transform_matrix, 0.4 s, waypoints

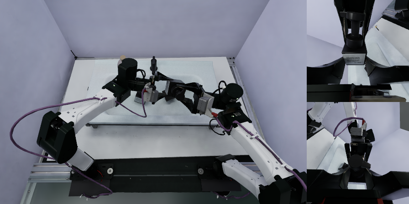R 252 -85 320, 16 99 5, 59 -14 79, 42. L 298 -59 289, -12 -99 -10, -62 15 -77, 64. Camera -112 12 854, 51 0 -86, 0 -100 0
right matrix: -0.789 0.594 0.158 0.252 0.094 -0.138 0.986 -0.085 0.608 0.793 0.053 0.320; gripper: 0.042
left matrix: -0.773 -0.623 -0.116 0.298 0.029 0.148 -0.989 -0.059 0.633 -0.768 -0.096 0.289; gripper: 0.064

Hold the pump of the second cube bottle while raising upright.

right matrix: -0.275 0.951 0.139 0.257 0.112 -0.112 0.987 -0.079 0.955 0.287 -0.076 0.315; gripper: 0.031
left matrix: -0.278 -0.950 -0.142 0.282 0.087 0.123 -0.989 -0.053 0.957 -0.288 0.048 0.289; gripper: 0.049
